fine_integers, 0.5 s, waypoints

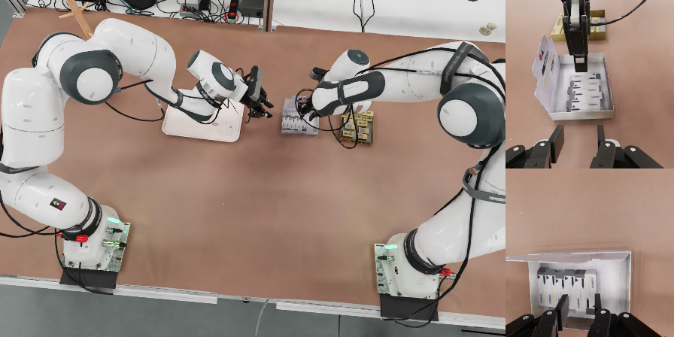R 484 -176 58, 4 22 -97, 0 -98 -22, 34. L 482 -29 82, -2 -71 -70, -100 4 -2, 40. Camera -210 -8 1085, 41 2 -91, 9 -100 2
48428,-17591,5841,-29182,29,-558,3391,48216,-2884,8186,17119,-17964,7384,4005

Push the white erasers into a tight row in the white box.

46799,-16577,11230,-30875,-45,-1590,3438,47643,-1673,9129,17296,-17791,7178,3982
